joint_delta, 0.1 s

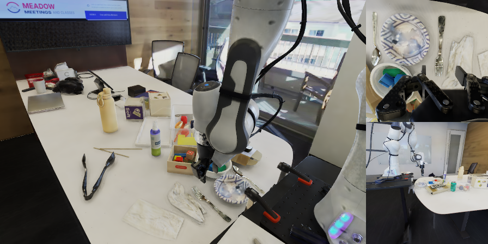R joints 41 25 -21 -153 1 173 19, 378 91 139, 0 -15 -99, 0 99 -15, 60. Camera 12 542 648, 67 -58 -46, -65 -76 2

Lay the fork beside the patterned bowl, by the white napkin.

R517480481491491484498501
